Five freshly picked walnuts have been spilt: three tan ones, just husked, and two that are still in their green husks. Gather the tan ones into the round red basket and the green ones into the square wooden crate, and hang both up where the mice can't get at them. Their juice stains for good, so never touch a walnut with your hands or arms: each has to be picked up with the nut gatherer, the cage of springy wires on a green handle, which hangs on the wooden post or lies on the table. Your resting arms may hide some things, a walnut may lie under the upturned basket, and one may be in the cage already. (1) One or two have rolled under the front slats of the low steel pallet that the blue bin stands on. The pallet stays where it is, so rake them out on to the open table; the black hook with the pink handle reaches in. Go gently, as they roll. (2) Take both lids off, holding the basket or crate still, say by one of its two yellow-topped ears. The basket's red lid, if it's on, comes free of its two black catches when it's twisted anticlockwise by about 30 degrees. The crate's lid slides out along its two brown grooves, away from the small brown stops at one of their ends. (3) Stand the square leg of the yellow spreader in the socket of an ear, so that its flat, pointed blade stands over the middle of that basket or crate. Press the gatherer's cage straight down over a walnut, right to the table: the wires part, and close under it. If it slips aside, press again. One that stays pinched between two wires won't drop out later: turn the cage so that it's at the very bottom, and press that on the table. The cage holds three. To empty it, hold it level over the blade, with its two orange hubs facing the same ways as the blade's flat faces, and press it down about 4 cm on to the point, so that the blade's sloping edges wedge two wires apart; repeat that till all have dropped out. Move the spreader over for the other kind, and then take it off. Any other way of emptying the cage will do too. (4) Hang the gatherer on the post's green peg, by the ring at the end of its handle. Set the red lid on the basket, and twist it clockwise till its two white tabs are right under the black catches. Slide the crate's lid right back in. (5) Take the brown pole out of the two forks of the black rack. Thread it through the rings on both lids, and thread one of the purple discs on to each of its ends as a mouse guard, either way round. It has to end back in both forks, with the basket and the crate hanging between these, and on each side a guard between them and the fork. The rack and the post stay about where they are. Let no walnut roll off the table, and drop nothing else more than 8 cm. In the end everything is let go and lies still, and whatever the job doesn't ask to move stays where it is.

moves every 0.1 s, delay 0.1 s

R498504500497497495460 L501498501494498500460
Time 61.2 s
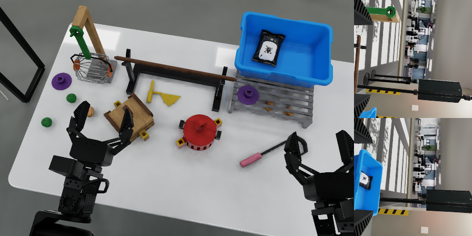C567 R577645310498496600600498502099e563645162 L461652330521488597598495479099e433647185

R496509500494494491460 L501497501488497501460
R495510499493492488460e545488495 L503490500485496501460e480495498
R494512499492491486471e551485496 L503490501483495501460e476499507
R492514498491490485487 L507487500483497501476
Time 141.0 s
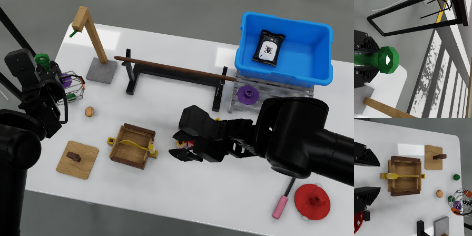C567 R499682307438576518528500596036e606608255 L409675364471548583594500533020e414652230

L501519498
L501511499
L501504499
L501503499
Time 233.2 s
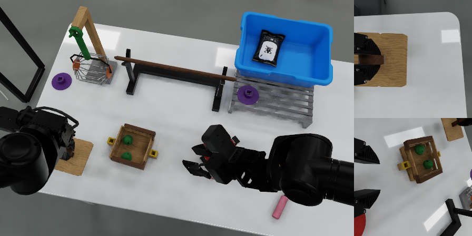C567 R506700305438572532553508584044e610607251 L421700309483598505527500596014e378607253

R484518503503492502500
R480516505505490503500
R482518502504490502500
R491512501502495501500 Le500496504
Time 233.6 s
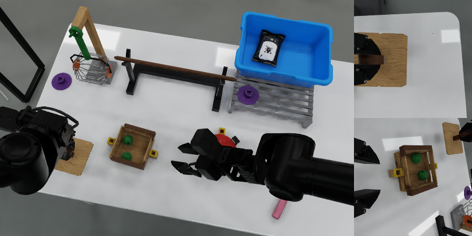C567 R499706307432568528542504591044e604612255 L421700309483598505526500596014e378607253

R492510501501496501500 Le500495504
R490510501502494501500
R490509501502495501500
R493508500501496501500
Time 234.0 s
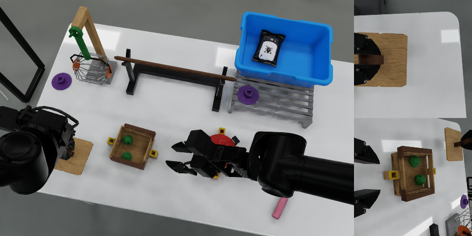C567 R496709308429566526536502593044e600615257 L421700309483598505526500596014e378606254

R493507499501496501500
R494507500502497501500e494509499
R494507500501497500500e494509499
R493506500501497501500
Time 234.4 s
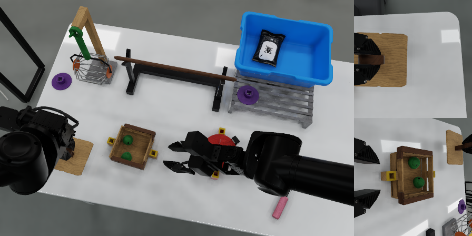C567 R493711308428565523531501595044e598617257 L421700309483598505526500596014e378606254

R493503501501497501500
R497504499
R498502499
R499501498
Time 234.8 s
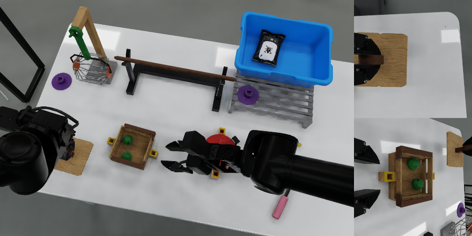C567 R492712309427564522529500596044e596619257 L421700309483598505526500596014e378606254

R498501498
R499501498
R499501498
hold
hold
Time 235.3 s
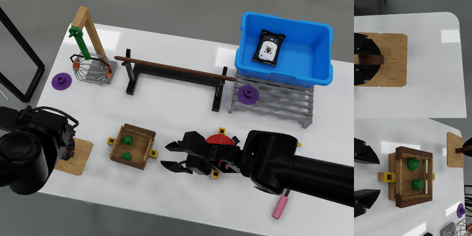C567 R492712309426564522529500596044e595619258 L421700309483598505526500596014e379607255

R494505501 L511498508
R488511504 L521497516500501500490
R486512504 L528497522
R490510505 L525497521
R492508505 L522497519
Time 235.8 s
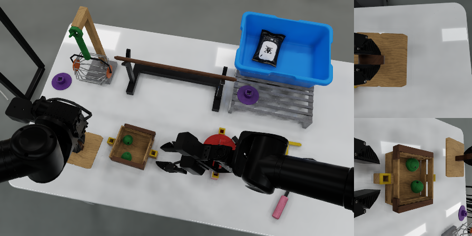C567 R487716310426564522529501596044e591622259 L431699316483598505528500596014e384612260

R495504503 L511498511
R496503503 L508499509e508497513
R496503503 L509499509499500501490e509496515
R495503502 L511498511
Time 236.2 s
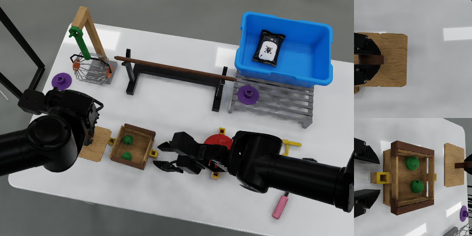C567 R485718311426564522529501596044e588624259 L436698320483598505528500596014e388614265

R496503502 L508499509
R497502502 L506500506
R497501502 L506499505e504494509
R497501502 L506500505e504492510
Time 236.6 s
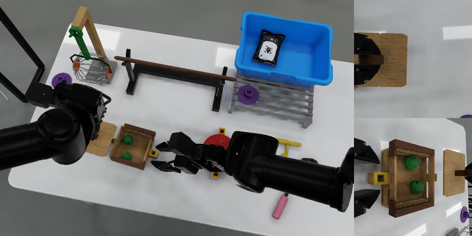C567 R484719311427564522529500596044e586625259 L439698322483598504527501596014e391614269

R497501502 L505498507
R498502502 L505499506500501500490
R499501502 L503500503
R499500501500500500465
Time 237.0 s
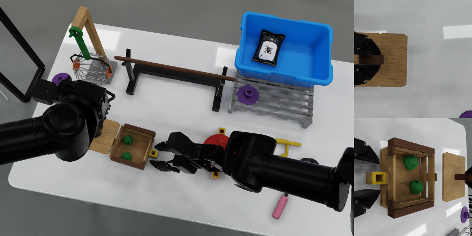C567 R483720311426564522529501596044e585625259 L441697324483598505528500596014e393612271

R499499501500500500465 Le501494504
R499499501500500500473 Le501494504
R500499501500500500490 L500499502
R500499501500500500490
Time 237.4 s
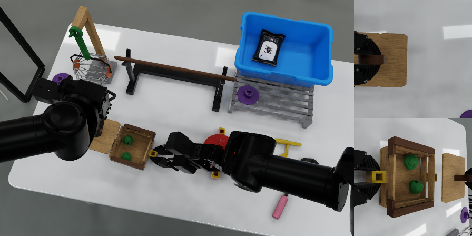C567 R483720311426564522529501596020e585625260 L441697325483598505529500596014e393612272

R500499501500500500490
hold
hold
hold
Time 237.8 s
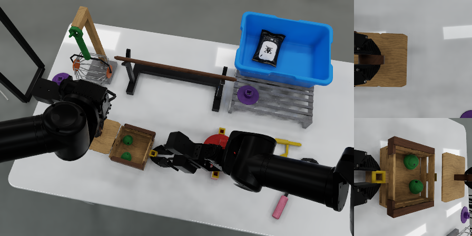C567 R483720311427564522529501596020e585625260 L441697324483598504529501596014e393612272

hold
L501506499501500501490
L501512498502501503490
L501514497
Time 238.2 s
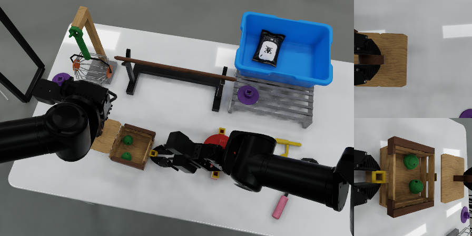C567 R483720312427564522529501596020e585625260 L441699325481598507529499596014e394612273

L500513497
L502508499e504497506
L506504497e505495508
L510502496
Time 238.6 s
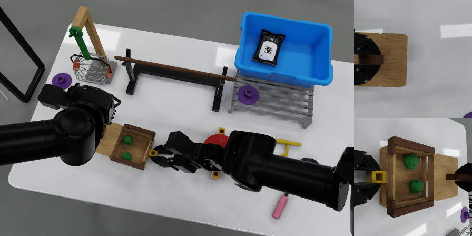C567 R483720312427564522529500596020e585625260 L442702324480598506528499596014e396613274

L512502495499501499490
L516502493
L519502491499501498490
L527502489499502497490
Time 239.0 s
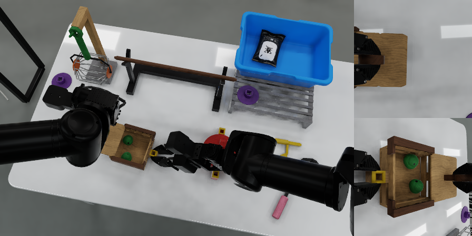C567 R483720312427565522529500596020e585625260 L445702323480598506527499596014e399613277

L531502488499502498490e516500513
R498500498 L530501489e519499516
R499500498 L525500491
R499500499 L516501493
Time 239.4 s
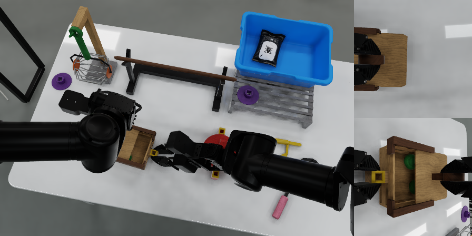C567 R483720312427564522529500596020e585625260 L457702320482598506528500596014e405614281

L514501494
L515500494
L516500494
L511501496
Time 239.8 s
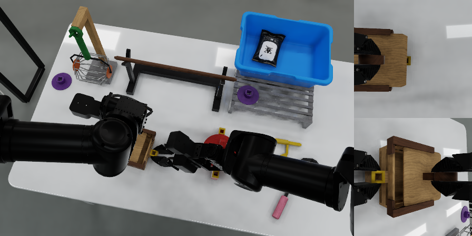C567 R483720312427564522529500596020e585625260 L463702318482598506528500596014e410615284

L508501497e507496506
L508501497e506496506
L509500497
L509500497
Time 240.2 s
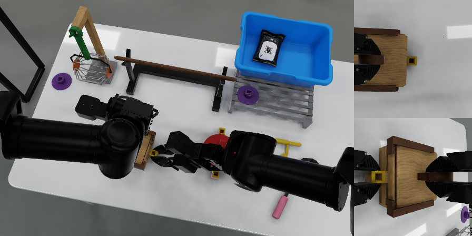C567 R483720312427564522529500596020e585625260 L465702317482598505528500596014e412615285

L506500498
L503501499
L501501499
hold
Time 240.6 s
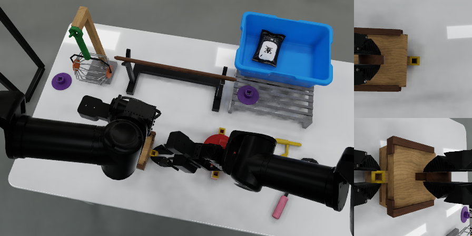C567 R483720312427564522529500596020e585625260 L466702317482598506528500596014e413615286

hold
hold
hold
R500500500500500500523
R500500500500500500523
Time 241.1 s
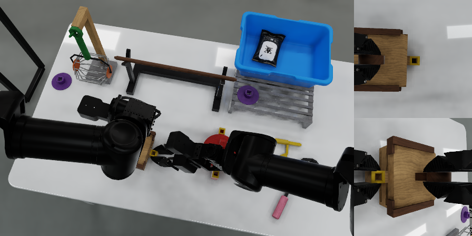C567 R483720312426564522529501596023e585625260 L466703317482598506528500596014e413615286

R501500500500500500519
R503501501500500500508
R503501501
R503502501
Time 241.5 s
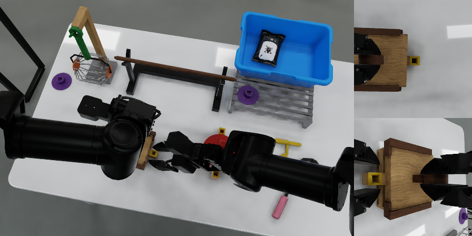C567 R482720311426564521528501596042e585625260 L466703317482598506528500596014e413615286

R502501501
hold
R510489498
R518477495
R513480497
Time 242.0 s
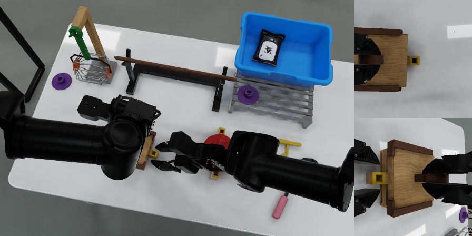C567 R487716311426564522529501596042e589623259 L466703317482598506528500596014e413615286

R511480495
R516475493
R516479498
R517482501502498499500 L502492499500502499490
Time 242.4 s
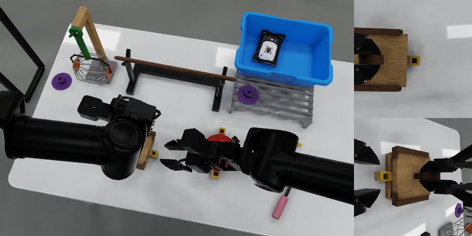C567 R493707310426564522529500596042e598616257 L466703317482598506528500596014e413614286

R525484503503497498500 L503484500500504499490
R532483508503497498500e521486489 L503479501500504500490
R530483507503496498500e519488489 L506486502500507500490
R530482510503497497500 L509495502500511500490
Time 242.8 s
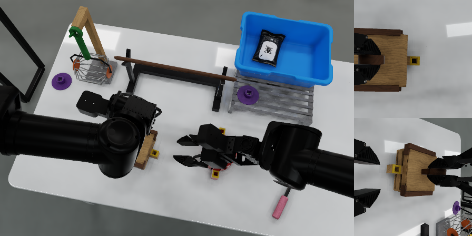C567 R504701311427565521524496597042e605610254 L468697316483598506535500594014e412612287

R530482511503497497500 L509499501500512500490
R519488507503498498500 L506499501500507500490
R520490506503499497500 L506499502501508500490e502491505
R525487505503498496500 L509499502501511500490e503489506
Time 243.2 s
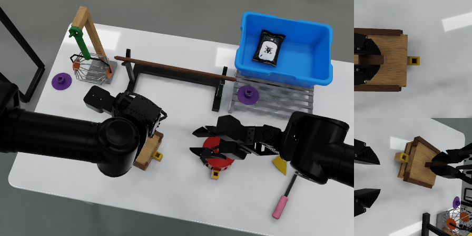C567 R514696314429567521520491598042e611605251 L471697317484598509548500588014e412609288

R532484510504498495500 L511498502500513500490
R519489506502499497500 L507499501500508500490
R520489506502500496500 L506499502500508501490
R526487506503500494500e511491488 L509499502501511501490
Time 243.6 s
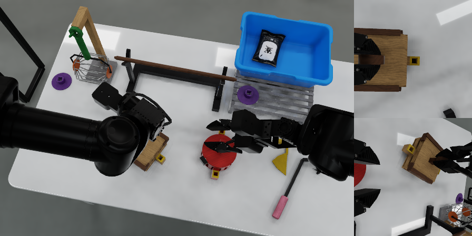C567 R524691317433571522518486597042e615600248 L475697317486598511561500580014e413607289

R532484510504500493500e513490486 L511499503501512500490
R518488506502500497500 L506500502500508500490
R519488507502501496500 L506499503500508500490
R526486507503501493500 L509499503501510500490
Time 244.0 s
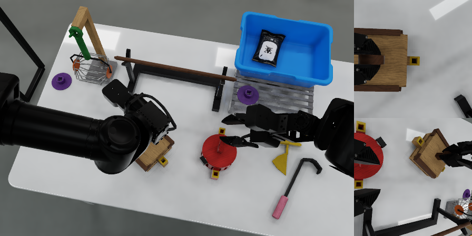C567 R535686320439575526518481597042e619596244 L479697317488598513572500570014e413605290

R531483510504501492500 L510499504501512500490
R518489505502501495500 L506499502500508500490
R519489505502502495500 L505499504501507501490
R526487506503503493500 L509500503501510501490
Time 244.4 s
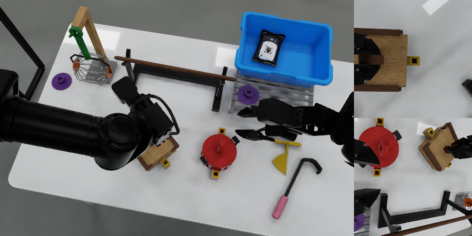C567 R545681323447579530518476595042e622591241 L482697317489598515581500559014e414604291

R533484510504503491500 L511500503500512500490
R518489505502501495500 L506499503500508500490
R519489505502503495500 L505499504501508500490
R527487506502504492500 L508499503501511500490
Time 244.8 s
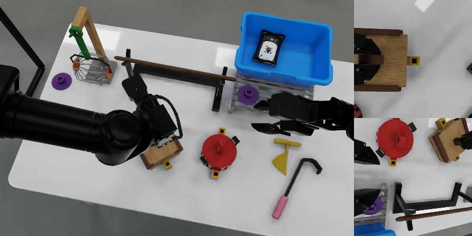C567 R556676326456583535519470594042e624588237 L486697317492598516589500546014e415602292

R531483510503504491500 L510499503501512500490
R518489506502503494500e503499494 L507499504501507500490
R506496501e502504496 L509499504500510501490e507491505
R498499499 L514499503500517501490e508490506
